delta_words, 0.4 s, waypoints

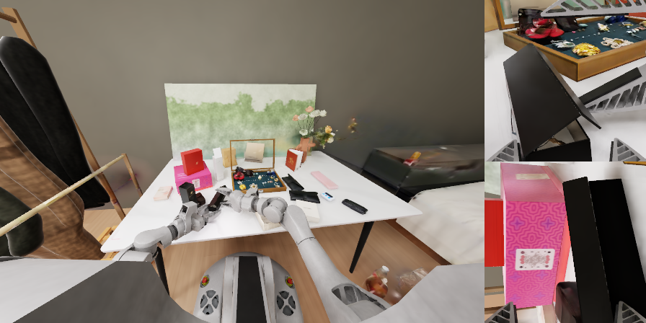R -122 502 582, -76 31 57, 25 95 -18, 72. L -155 562 547, 48 34 81, 86 0 -51, 68. Base. Camera 579, 0 44 90, 100 0 0

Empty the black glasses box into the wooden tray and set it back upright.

R left 4 up 10 tipaway 0 open 1 L left 2 up 2 away 4 ccw 5 close 12 B500500500
